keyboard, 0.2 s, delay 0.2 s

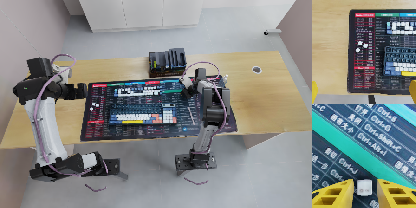R 169 914 548, -33 87 38, 75 -1 66, 25. L -370 615 374, -6 87 49, 100 2 8, 94. Camera 936, -1 89 45, 100 1 0

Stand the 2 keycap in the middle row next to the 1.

-
